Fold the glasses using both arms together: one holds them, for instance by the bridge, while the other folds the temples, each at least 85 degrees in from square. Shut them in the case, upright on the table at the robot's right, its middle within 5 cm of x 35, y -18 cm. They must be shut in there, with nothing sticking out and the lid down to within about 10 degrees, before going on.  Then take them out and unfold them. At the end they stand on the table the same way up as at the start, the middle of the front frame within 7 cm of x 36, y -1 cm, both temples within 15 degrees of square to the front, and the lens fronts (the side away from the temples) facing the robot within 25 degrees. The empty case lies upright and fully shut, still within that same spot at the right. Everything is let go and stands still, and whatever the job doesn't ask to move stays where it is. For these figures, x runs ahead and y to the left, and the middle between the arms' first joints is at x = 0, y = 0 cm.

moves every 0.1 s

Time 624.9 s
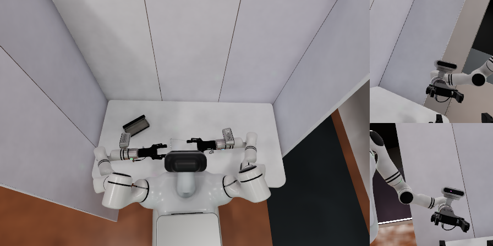C562 R500776363401499490490518598065e572755326 L474776359600499508507460408064e414753312

R507501505494503496500 L501505504510498508491
R515502510488506492500 L501510508520496515491
R518503512487508491494 L501513509524496518484
R519504511487509491494 L501514510523497519489
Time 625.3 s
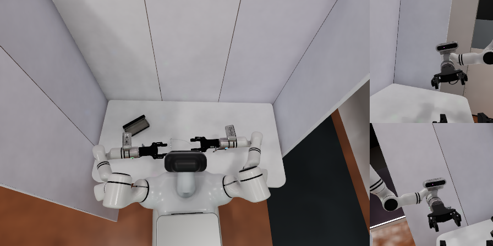C562 R506776367400508497500535594062e574756321 L475780362597518514516490402050e415755305

R519504511487509491493e514501482 L501513510522499519484
R519504512487510492500e516499484 L502513509522501520489e497501483
R519502513487510492494 L502513509522503520484e495499486
R519503511487510492500 L500514509521504521489
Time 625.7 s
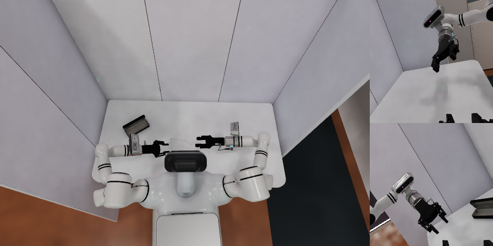C562 R513776372402520508518552584055e579756315 L475785366589540521511527404031e416756299

R519503511488511493495 L499514510520505522491
R519504512488511493500 L500513509520506521500
R519504512488511493495 L501512509519507522500
R520503512488512494500 L501512509518508522500e492496500
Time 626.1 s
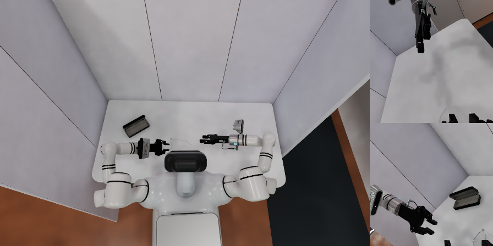C562 R520777377407532519536564568049e582756311 L476790370575560527489553416025e416756298

R520503512488513494494 L501512510517510522500e488494506
R519503512488513494500 L499513510517512524500
R519503512489513495494e511496492 L500511511516513524500
R520503512489513495500e511496492 L501511510514513524500
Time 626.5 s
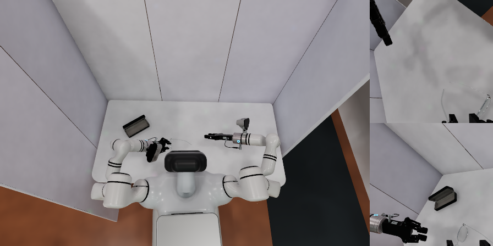C562 R528778382414543529552572547043e585755308 L476795375556576532455561434025e413754304

R513503506494507497500 L501511510512514524500
R504502502 L501511510511516524500
L500511511510516525500e502488539
L500511510509516525500e506486541
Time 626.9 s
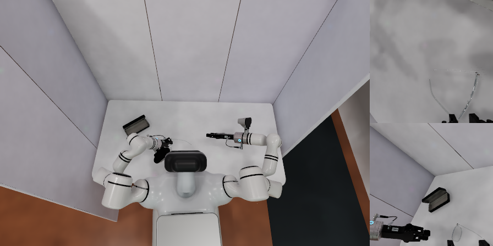C562 R529778383416545531554572543041e586754308 L476800378534588534423547456025e415751318

L500510511507518525500
L500510511505518525500
L502509511504518525500
L503510509503519524500
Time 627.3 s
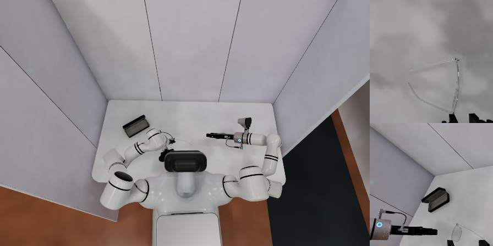C562 R530779383416545531555572543041e586754308 L475805383509594534403517481025e423744334

L502513511501517522500
L501517512500515520500e528481526
L500531515500509512500e517490514
L499544517500504505500
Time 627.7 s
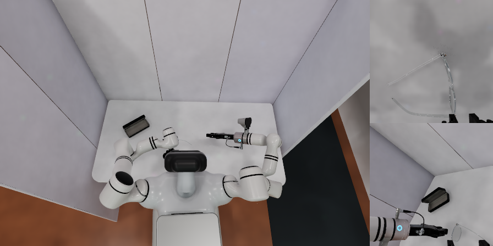C562 R530779383416545531555572543041e586754308 L475816388494594533400494498025e432740342

L498529510
L501508501
hold
hold
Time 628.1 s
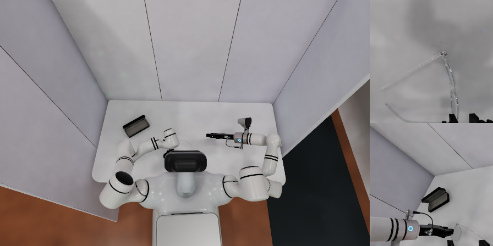C562 R530779383416545531555572543041e586754308 L475820390493594533400493498025e433741341

hold
L500505503500499500500
L499508505500498500500
L499507506500497500500
L501504504
